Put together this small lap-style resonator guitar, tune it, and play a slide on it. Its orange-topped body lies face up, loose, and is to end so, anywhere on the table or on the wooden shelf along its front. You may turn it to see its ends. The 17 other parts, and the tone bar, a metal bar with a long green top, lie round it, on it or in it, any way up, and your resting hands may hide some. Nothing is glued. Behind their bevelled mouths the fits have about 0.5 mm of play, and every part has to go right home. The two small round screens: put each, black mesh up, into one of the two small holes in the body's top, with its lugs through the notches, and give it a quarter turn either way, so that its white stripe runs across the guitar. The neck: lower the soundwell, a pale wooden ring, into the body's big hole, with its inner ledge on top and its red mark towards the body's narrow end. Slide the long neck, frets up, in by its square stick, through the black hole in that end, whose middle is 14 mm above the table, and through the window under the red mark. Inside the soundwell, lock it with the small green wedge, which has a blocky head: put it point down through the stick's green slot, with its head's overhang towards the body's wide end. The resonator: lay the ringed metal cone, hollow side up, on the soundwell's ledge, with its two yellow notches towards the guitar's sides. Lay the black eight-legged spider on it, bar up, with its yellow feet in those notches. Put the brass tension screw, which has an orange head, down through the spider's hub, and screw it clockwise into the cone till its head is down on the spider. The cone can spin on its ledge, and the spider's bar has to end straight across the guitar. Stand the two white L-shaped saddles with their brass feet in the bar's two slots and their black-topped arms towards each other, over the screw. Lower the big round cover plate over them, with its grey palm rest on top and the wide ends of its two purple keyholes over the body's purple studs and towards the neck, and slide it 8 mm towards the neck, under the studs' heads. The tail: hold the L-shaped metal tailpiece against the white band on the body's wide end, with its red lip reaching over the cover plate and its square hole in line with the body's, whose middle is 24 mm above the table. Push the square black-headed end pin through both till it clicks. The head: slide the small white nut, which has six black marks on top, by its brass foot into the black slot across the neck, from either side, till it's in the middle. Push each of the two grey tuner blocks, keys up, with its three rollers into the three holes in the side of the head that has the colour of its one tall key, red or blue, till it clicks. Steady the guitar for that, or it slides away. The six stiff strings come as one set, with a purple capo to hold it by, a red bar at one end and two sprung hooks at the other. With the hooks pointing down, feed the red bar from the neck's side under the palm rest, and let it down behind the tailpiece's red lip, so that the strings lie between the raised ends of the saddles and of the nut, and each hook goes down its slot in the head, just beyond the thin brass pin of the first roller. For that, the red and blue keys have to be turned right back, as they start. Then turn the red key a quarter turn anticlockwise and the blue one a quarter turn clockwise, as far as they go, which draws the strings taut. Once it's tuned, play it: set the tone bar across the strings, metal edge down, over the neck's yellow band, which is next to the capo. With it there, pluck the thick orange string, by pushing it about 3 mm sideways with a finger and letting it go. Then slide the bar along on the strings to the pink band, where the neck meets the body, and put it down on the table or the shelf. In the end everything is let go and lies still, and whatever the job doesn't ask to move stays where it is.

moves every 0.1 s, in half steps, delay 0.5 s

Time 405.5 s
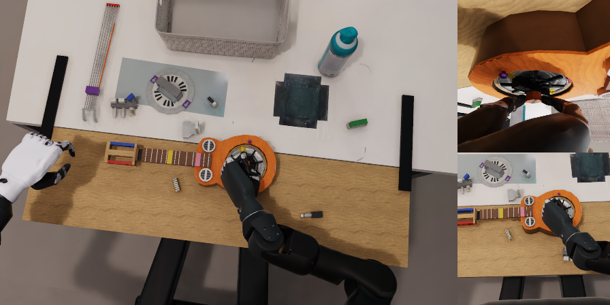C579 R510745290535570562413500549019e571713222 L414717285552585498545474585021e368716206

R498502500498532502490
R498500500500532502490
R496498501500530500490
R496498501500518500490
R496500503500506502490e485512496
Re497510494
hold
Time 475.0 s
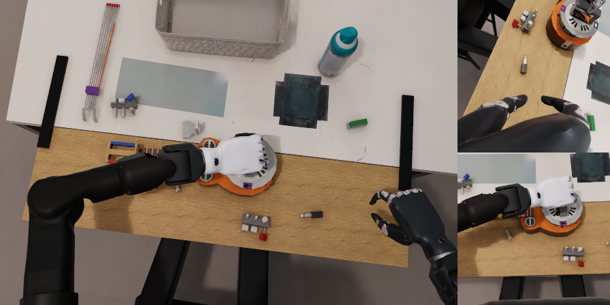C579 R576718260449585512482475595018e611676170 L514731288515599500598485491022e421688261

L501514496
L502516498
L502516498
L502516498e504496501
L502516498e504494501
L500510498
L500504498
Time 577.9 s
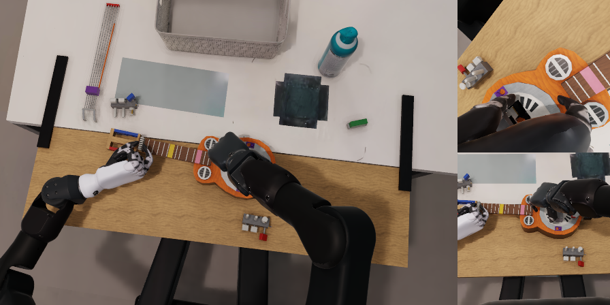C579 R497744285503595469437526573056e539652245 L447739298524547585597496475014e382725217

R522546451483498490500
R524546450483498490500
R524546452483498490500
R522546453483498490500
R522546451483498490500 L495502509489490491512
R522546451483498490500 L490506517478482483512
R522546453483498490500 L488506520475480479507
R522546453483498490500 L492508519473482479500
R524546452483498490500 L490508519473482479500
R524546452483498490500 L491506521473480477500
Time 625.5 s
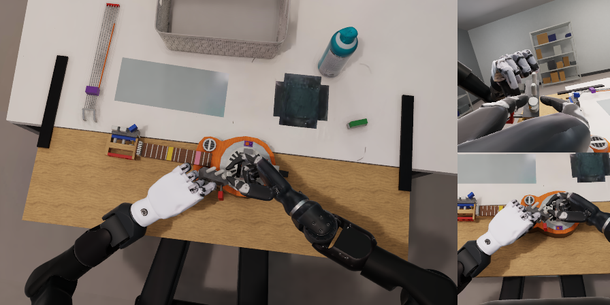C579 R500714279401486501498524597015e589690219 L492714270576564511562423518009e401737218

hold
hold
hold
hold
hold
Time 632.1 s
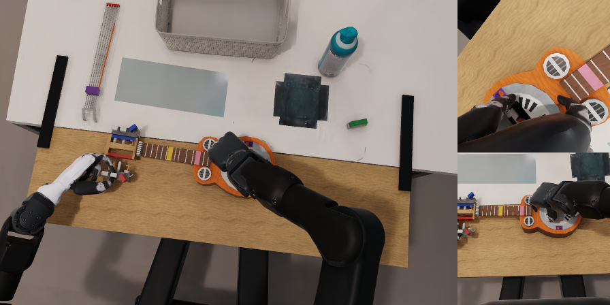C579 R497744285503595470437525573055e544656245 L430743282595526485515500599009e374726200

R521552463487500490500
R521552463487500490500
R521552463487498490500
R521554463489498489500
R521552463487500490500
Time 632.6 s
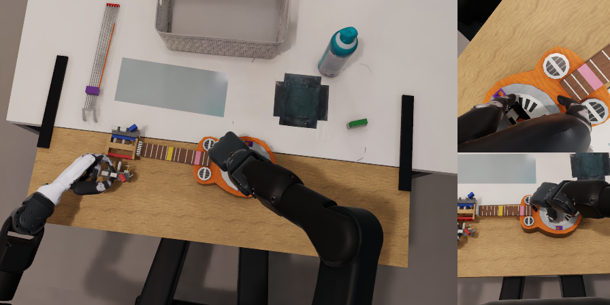C579 R497744285502595470437525573055e543655245 L430743282595526485515500599009e374726200

R521552463487500490500
R521554463487498490500
R525554458484498488500
R528556454482500488500
R530556452482500486500
R530556452482498486500
R530556452482498486500
R528556452482498486500
R530556452482500486500
R530556452482500486500
R530556452482498486500
R530556452482498486500
R530556452482498486500
R530556452482500486500 L501500506498498498495
R530556452482500488500 L500500512
R530558452482498486500 L500500512498496498495
R530556452482498486500 L501498506
R528556452482500488500
R530556452482500488500
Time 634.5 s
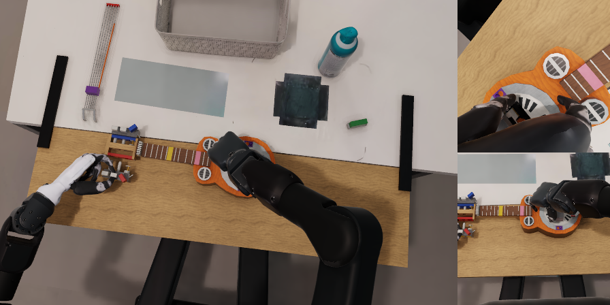C579 R497744285503595469437525573055e543655245 L430743282595526485515500599009e374726200

R530556452482498486500
R528556454482498486500
R530556452482498488500
R530556452482500488500
R528558452482500488500
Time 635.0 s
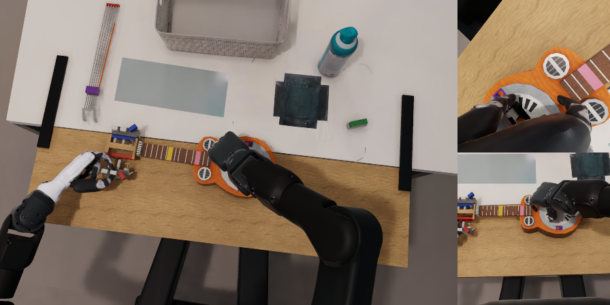C579 R497744285503595469437525573055e543655245 L430744284596525487514501599009e375726201

R530558452482500488500
R530556452482498488500 L501500504
R530556452482498488500 L503498506
R530556452482500488500 L501498508502500500495
R528556452482500488500 L499500508
R530556452482500488500 L499502508
R530558452482498488500 L499500508502500502495
R530558452482498488500 L501500508e491488507
R530556452482500488500 L501500508e489486509
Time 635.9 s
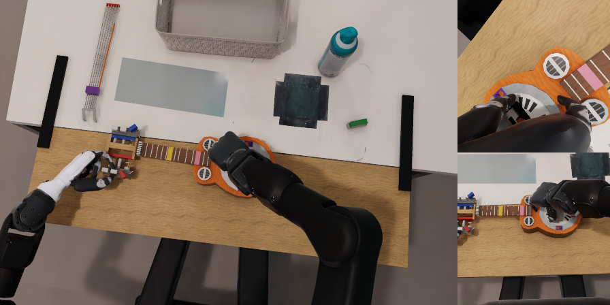C579 R497744285503595469437525573055e543655246 L430743285596525487513500599009e375726202

R528556452482500488500 L501502506
R530558452482500488500 L501502508
R530558452482498488500 L503500506
R530556452482498488500
R530556452482500488500
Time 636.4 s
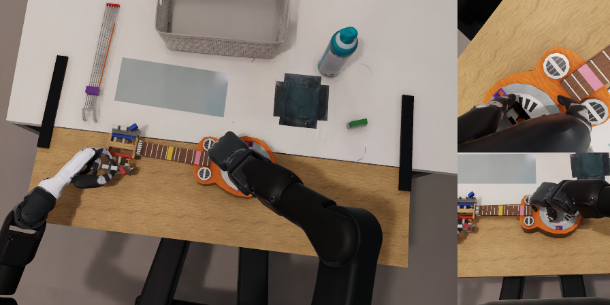C579 R497744285503595469437525573055e543655246 L430743287596525488512500599009e375726203

R528556452482500488500
R530558452482500488500
R530558452482498488500
R530556452482498488500
R530556452482500488500
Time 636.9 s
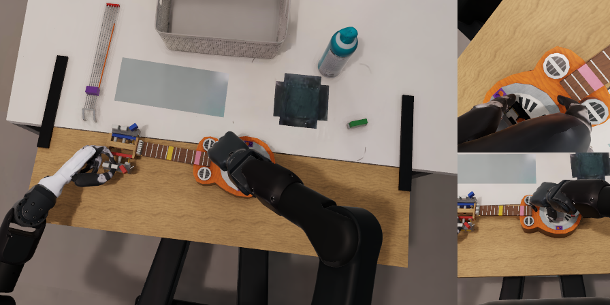C579 R497744285503595469437525573055e543655246 L431743288596525488513500599009e375725205

R528556452482500488500 L501500506496502503495
R528556452482500488500 L501498510495504505495
R530556452482498488500 L500496512496504503495
R530558452482498488500 L499498510498502498495
R530558452482500488500 L499498510
R528556452482500488500 L499500508497500494495e493488511
R530556452482500488500 L499500508498500498495e491484511
R530556452482498488500 L501502506
R528558452482498488500 L501498508501502506495
R530558452482500488500 L501500508501502506495
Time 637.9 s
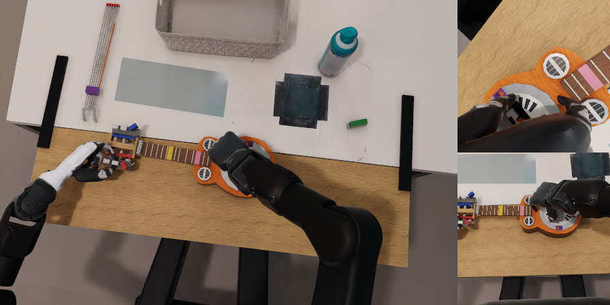C579 R497744285503595469437525573055e543655246 L431743290595526486514502599009e375723208

R530556452482500488500 L499498510500500502495
R528556452482500488500 L498498512
R530558452482498488500 L499498508e495490509
R530558452482498486500 L501498504e495490505
R530558452482500488500 L498498502
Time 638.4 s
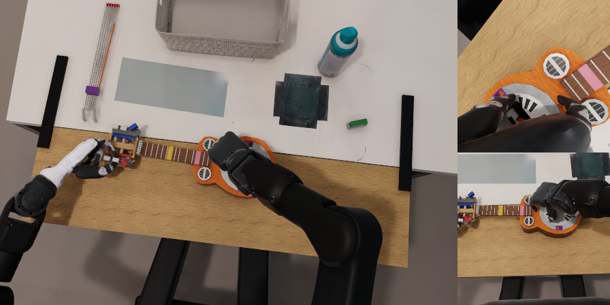C579 R497744285503595469437525573055e543655246 L431743292595526485515502599009e374722210

R530556452482500488500
R530556452482498488500
R530558452482498488500
R528556452482500488500
R530556452482500488500
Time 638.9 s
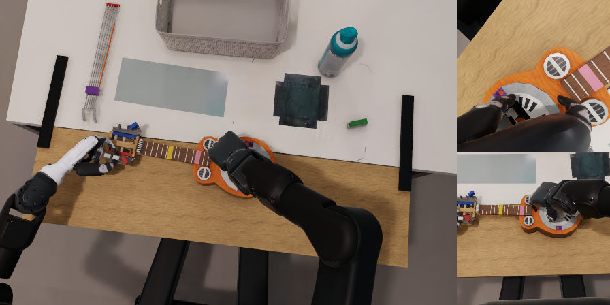C579 R497744285503595469437525573055e543655246 L431743293595526485515502599009e374720212

R530556452482500488500 L501498504500502498495
R530558452482498488500 L501498508
R530558452482498486500 L501498508
R530556452482500488500 L501498506502500502495
R530556452482500488500 L501498506
R530556452482500486500 L499496506502500498495e495490507
R530558452482498486500 L501496506e495490507
R530558450482498486500 L499498504
R530556450482500488500
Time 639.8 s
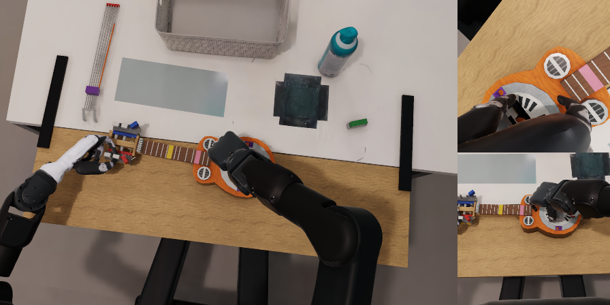C579 R497744285503595469437525573055e543655246 L431743294595526484516503599009e374720213

R530556450482500488500
R530558450482498486500
R530556452482498486500
R530556450482498488500
R530556450482500488500
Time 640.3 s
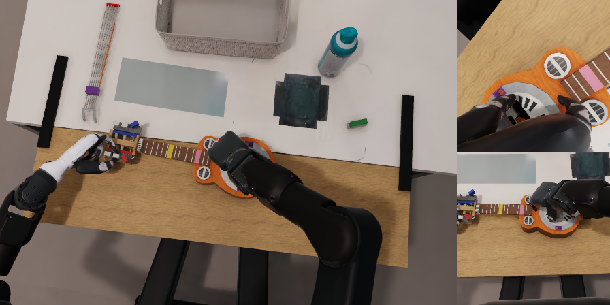C579 R497744285503595469437525573055e543655246 L431743294595526483517502599009e373719213

R530556450482500488500 L500500502500502500495
R530556452482498486500 L500502502498504500495
R530556450482498486500 L502502500
R530556450480500486500 L501502496
R530556450480498488500 L501504496
R530556450482498486500 L501504496
R530556450482498486500 L501504496
R530556450482500488500 L501504496
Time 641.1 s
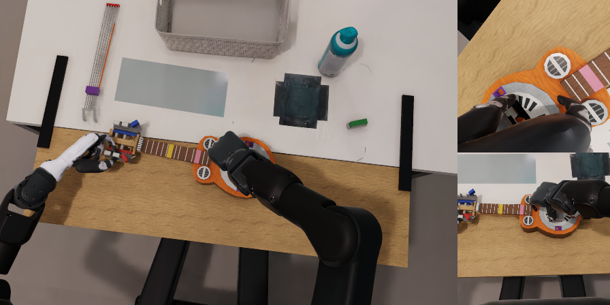C579 R497744285502595470437525574055e543655246 L431743295595525482518502598009e374718214

R530556450480500488500 L501504496
R530556450482498488500 L501504496
R530556450482498486500 L501504496
R530556450480500488500 L499504496
R530556450480500488500 L502504498
R532556449482498486500 L500502498
R530556450482498486500 L500502498498502500519
R530556450480500488500 L500502500498502500519
R530556450480498488500 L502500500500502500511
R530556450482498486500 L500500500
R530556450482500488500
R530556450482500488500
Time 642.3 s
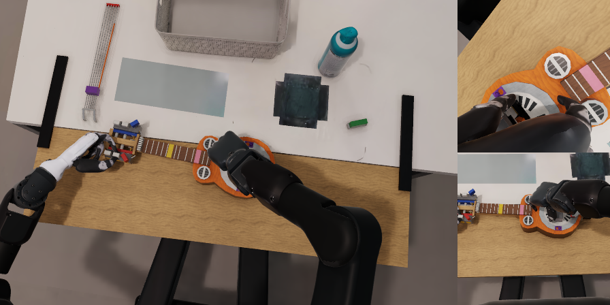C579 R497744285503595470437525573055e543655246 L431743295595525482518502598009e374718214

R530556450482498486500 L496492501
R530556450482498486500 L492486501
R530556450480500488500 L488474502
R530556450480500488500 L484464504
R530556450482498486500 L481456507
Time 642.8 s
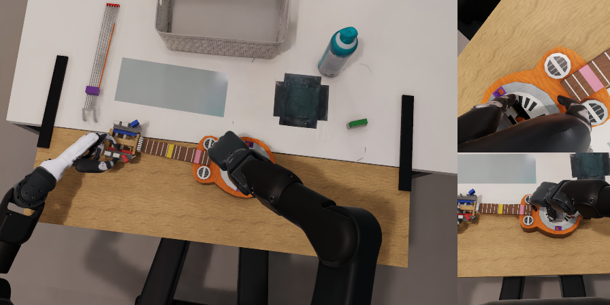C579 R497744285503595470437525573055e543655246 L431743295595525481519502598018e374718214

R530556450482498486500 L480456505
R530556450480500488500 L486472504e482470504
R530556450480500488500 L494488501e488480504
R530556450482498486500
R530556450482498486500
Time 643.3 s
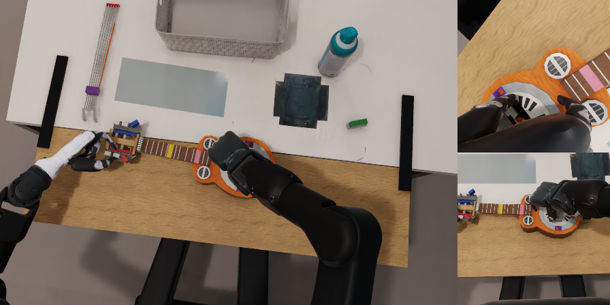C579 R497744285503595470437525573055e543655246 L430738295595525481519502598018e372716215

R530556450482498488500
R530556450480500488500
R530556450480500488500
R530556450482498486500
R525544458484498488500
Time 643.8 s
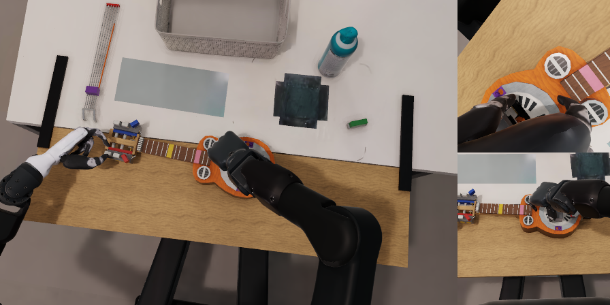C579 R497744285503595470437525573055e543655246 L428734295595525481519503598018e370712215

R520530467489498491500
R518522471491498491500
R515516478491500493500
R515510478491500493500
R515502478491498493500
R514490480491498495500
R510478485494500497500
R505482493e497476494
R504488501
R504496501
hold
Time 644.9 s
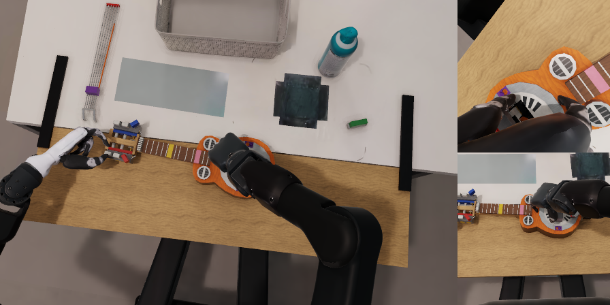C579 R498743283505595468437528572056e542653245 L428734295595525481519502598018e369712215

hold
hold
hold
L496504515502500514512
L493506527504502530512
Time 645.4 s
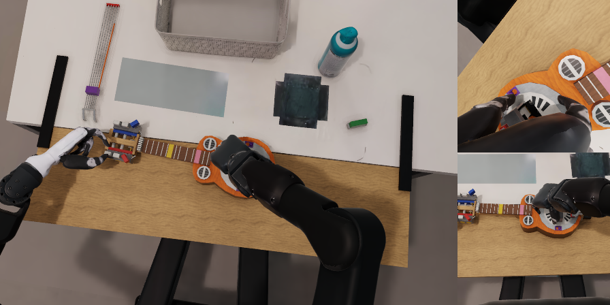C579 R499741282507594466437531572056e542650245 L428734295595525481519502598018e369711216

L493502535507502537508
L493498539509502539500
L493500537507502539500
L495500537507502537500e508456545
L495500537507502537500e510456545
L493500537507502541500
Re490492499 L493500537507502539500
Re488490500 L493500537507500539500
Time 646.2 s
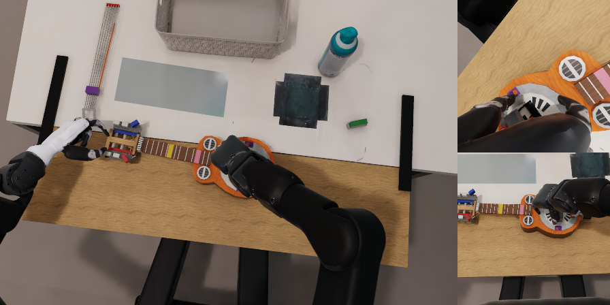C579 R499741282507594465437531572056e542650245 L426736302585550482519503598028e370706222

L489500542507498541500
L485494542508496547500e569294598
R516476498503502504500 L478492547511496555500
R536452497505506507500 L465490555514496561500
R534452502505508507500 L461482554513496555500
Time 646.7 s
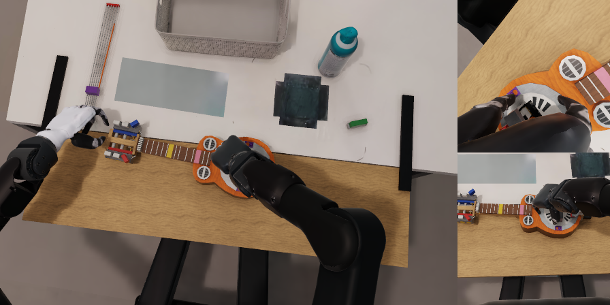C579 R500741282506594465438531572056e542650244 L425738309565574482521505598028e373694233

R550464499509512511500 L459476554515498553500
R565476489510514513500 L469472553514500549500
R580480479508514515500 L489478542511504539500e596440540
R563486490505512509500 L505486526507506521500
R563486488505514509500 L505494520505504520500
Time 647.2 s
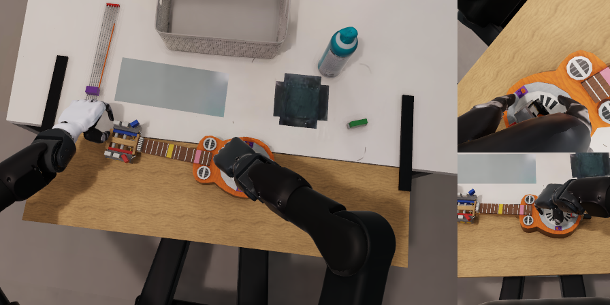C579 R502737280504594466437529572056e545646243 L426742313548586483520509598028e382671246

R568486483509514511500 L497502521503500522500
R582484477510516515500 L499504524504502528500
R565492485505514509500 L505498520505504520500
R562492484505516509500 L505498520505504520500
R566488481508516511500 L497502521503502522500
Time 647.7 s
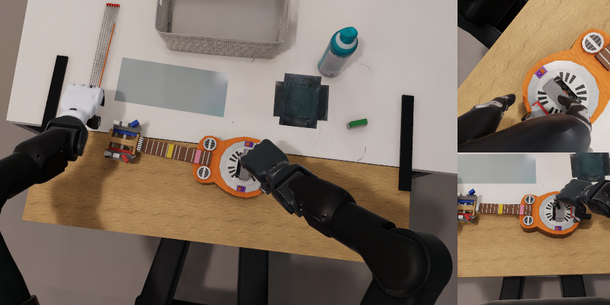C579 R514731278492596473441517579056e561641236 L421740321522597490517507598028e402656256

R580484477508518513500 L495504527501504524500
R561492486505514507500 L505502520500504514500
R527498492501508504500 L503500510
R506502497
hold
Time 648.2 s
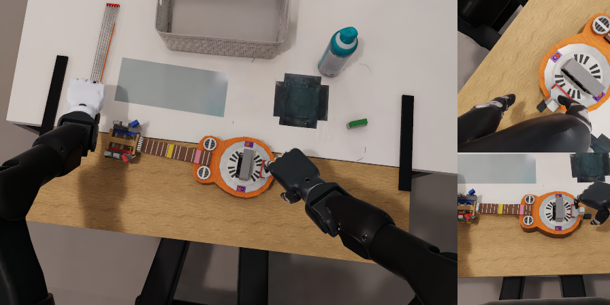C579 R527728274481596481447506585056e575640228 L420741325505599491515508599028e414655260

hold
hold
R523496493503504506500 L497504508499502506500
R523496493503504506500 L497502508499502506500
R522498495 L501502504
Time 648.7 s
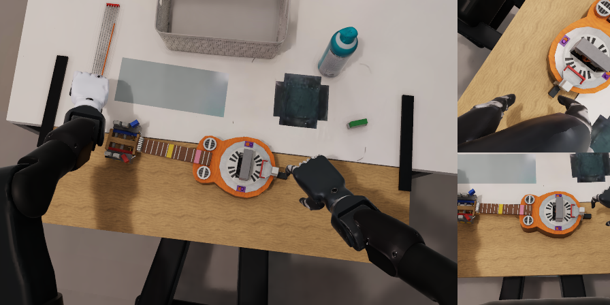C579 R537726272476596485454502589056e583640221 L421740328498600492517508598028e419656261

R508500497
hold
hold
R527494490505504505500 L499502510499504508500
R527494490505504505500 L499502510499504508500
R526500495500506502500 L503502506
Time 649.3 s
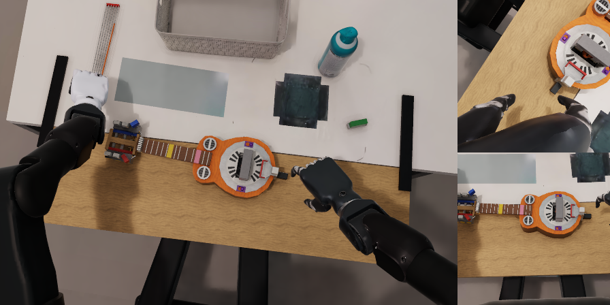C579 R540726271473595487455500590056e586640218 L420741329495600492517509598028e420657262

R508502499
Re507506495
Re507506495
hold
R506502499
hold
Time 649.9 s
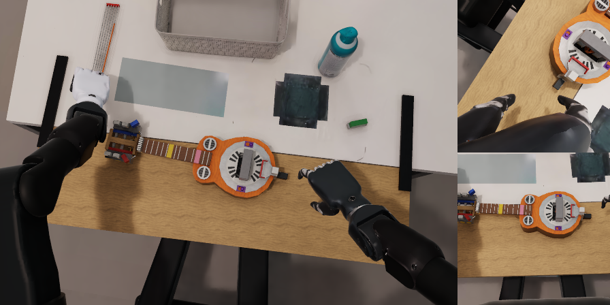C579 R543725270470595489457497590056e589640215 L420741330491599491518510598028e421658262

R531494492505506505500 L497502510501502506500
R529494492505506505500 L497502510501502506500
R520496495503506504500 L501502506
hold
R496498501
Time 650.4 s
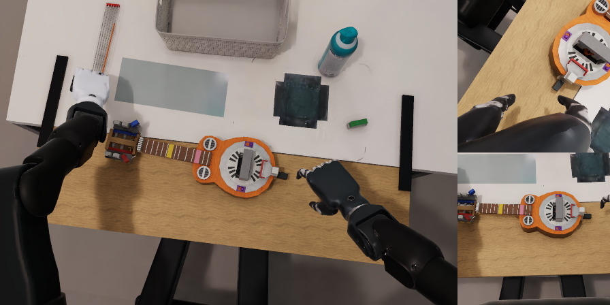C579 R543725270470595489457497590056e589641215 L420741330491599491518510598029e421658262

R496498501
R496498501
hold
hold
R526492495503504506500 L497502508499502508500
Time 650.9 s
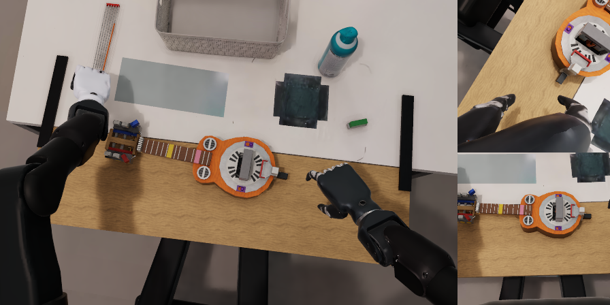C579 R547725269468594491460495591056e593641211 L419741332489599492519510598029e422659262

R525494493503504506500 L497502508499502508500
R520496495503506504500 L501502504
R506500497
hold
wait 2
L497498504491498491500
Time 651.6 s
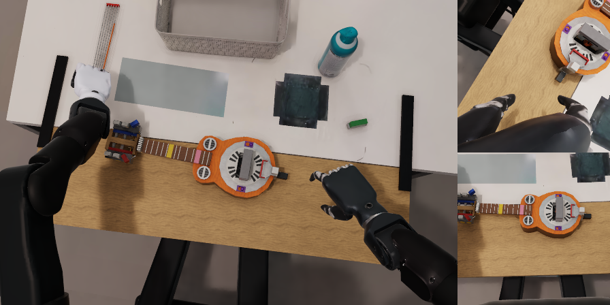C579 R549723268466594494461492592056e594642208 L419742333485599491519512597029e422660262

L491494511484498484500
L488486518481500480500
L482484518483498480500e461526497
L488488514491498489500e469522496
L493498507499496492500
hold
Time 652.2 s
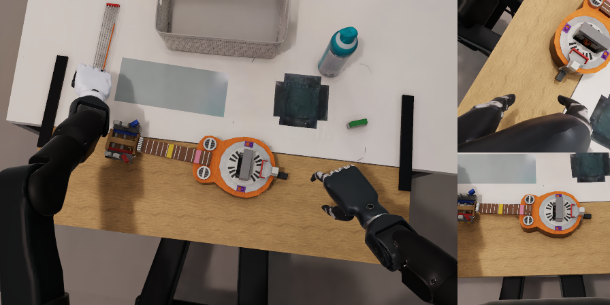C579 R550723268465594494462492592056e595642208 L419742333488598486520516597029e422661262

L502502500
L504502499
hold
Le473514495
Le450530490
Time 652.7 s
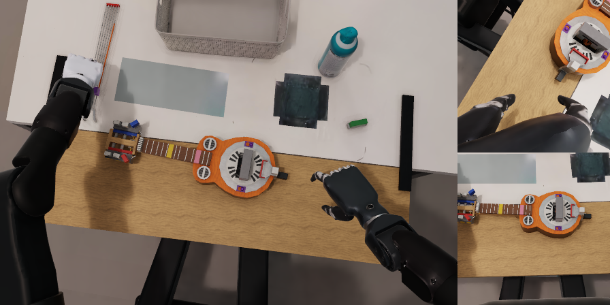C579 R550723268465594494462492592056e595642208 L416739336498597477520523595029e416664262

L502502498499496494500e442546485
L497504496499496494500e443558483
L495506495499494494500e449570482
L485504492497490496500e453586478
L475502495498490500500e456604473
L471498498500488500500e466620470
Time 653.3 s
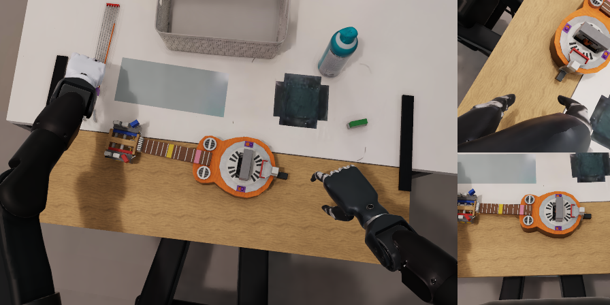C579 R550723268465594494462492592056e595642208 L418739336496597478523523595029e413668261

L467496498500488500500e478638469
L461494497500486500500e491652465
L451494498500482502500e509664464
L445494497500480502500e532674464
L437494496501478504500e556680464
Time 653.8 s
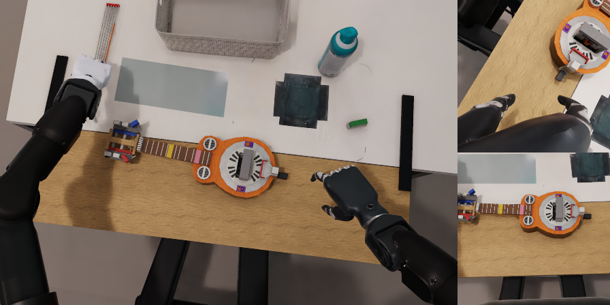C579 R550723268465594494462492592056e595642208 L422741336498597477527523594029e407675259

L429496495501474504500e582682465
L421496494499472504500e609678468
L412500491499470504500e635670470
L404502490497468506500e603656470
L397506487495466507500e630648473
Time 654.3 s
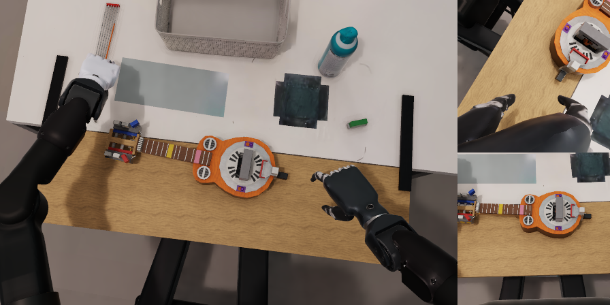C579 R550723268465594494462492592056e595642208 L426740336498597477532522592029e407682258

L391510484495464507500e597634473
L387514483493462507500e620628476
L382520479491460505500e585614475
L380526475489460506500e610608478
L377530472487458506500e574596478
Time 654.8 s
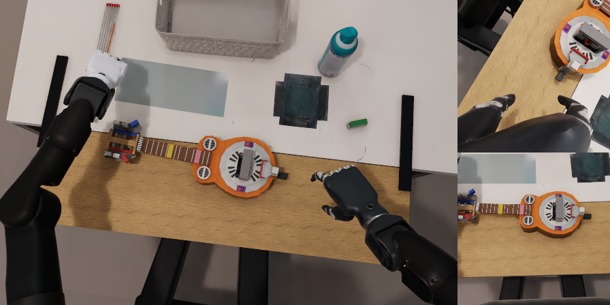C579 R550723268465594494462492592056e595642208 L431738337498598480537520591029e409689258

L377536468485458506500e596590481
L376542464483458506500e560578480
L376546462481458507500e582574481
L378550460480458505500e544564480
L381554457478460505500e564560483
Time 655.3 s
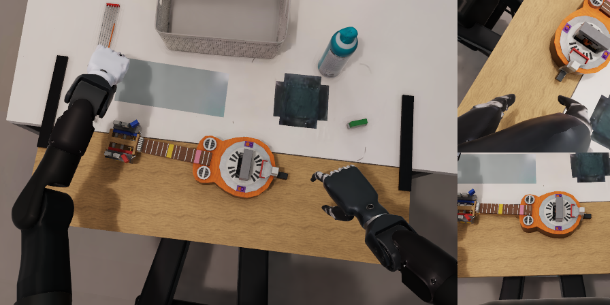C579 R550723268465594494462492592056e595642208 L433735339498599484539516591029e412695257

L385556455478460505500e528550482
L391558454478462503500e549546486
L397556455478464503500e510536485
L406550458480466503500e531532490
L416542463482470502500e494520489
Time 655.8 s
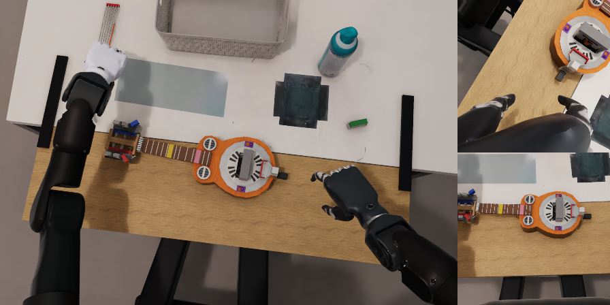C579 R550723268465594494462492592057e595642208 L431733341497599487537513592029e417700256

L429534469486474500500e515516494
L426526475489474506500e483510494
L432524477488476502500e505510495
L420522476489476508500e477506495
L430522475488476502500e503510496
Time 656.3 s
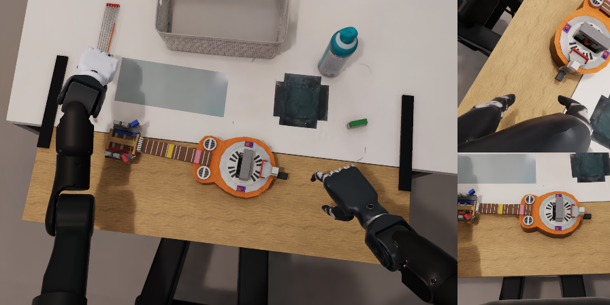C579 R550723268465594494462492592057e595642208 L426736339498598482532517593029e422704255

L420522476489474509500e477506493
L451518482492482499500e506508497
L460512487495490507500e485502496
L483510490496492497500e512504498
L464508491495490509500e486500498
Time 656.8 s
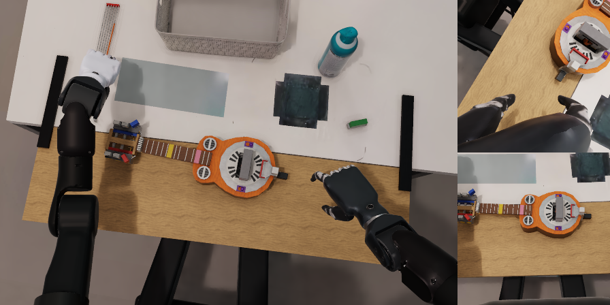C579 R550723268465594494462492592057e595642208 L425738338498598481531519593029e423705255

L485504494497492496500e510502501
L479502495497496508500e486500498
L502502498e512502500
L488502498499500508500e488500500
L506502499499500494500e514502500
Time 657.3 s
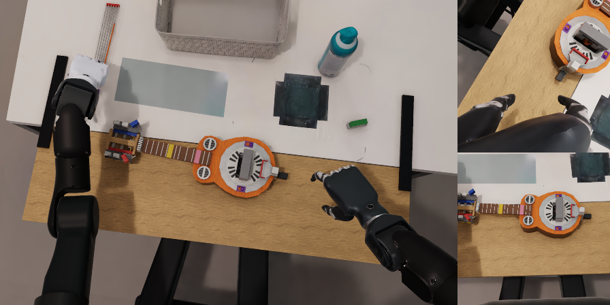C579 R550723268465594494462492592057e595642208 L420740336502597477524522595029e423706254

L490502497499500506500e488500498
L510502499501500494500e512502500
L490502497499500506500e486500498
L508502499e514500500
L490500499499500506500e488498500
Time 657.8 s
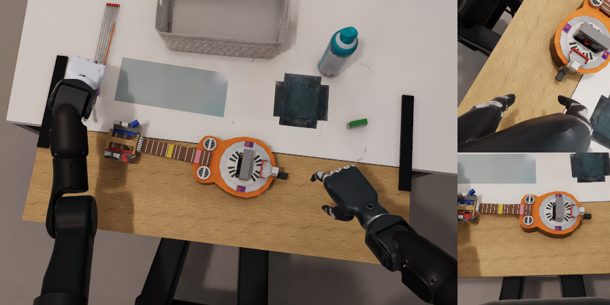C579 R550723268465594494462492592057e595642208 L417740335499597476522524595029e422706254

L510502501501500494500e512502500
L492502499499500506500e488500498
L508504499e514502500
L490502497e486498498
L508500501501500494500e512502500
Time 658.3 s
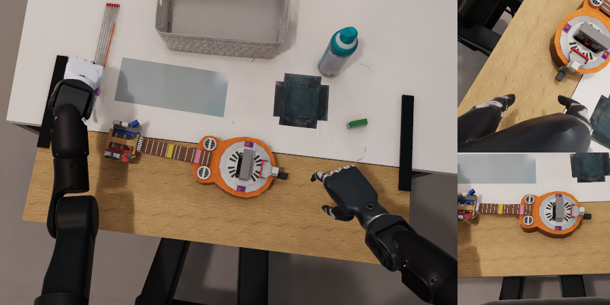C579 R550723268465594494462492592057e595642208 L417740335499597476522524595029e422706254

L490502499499500508500e488500498
L510504499499500494500e514502500
L492502497
L508500499501500494500
L508500501
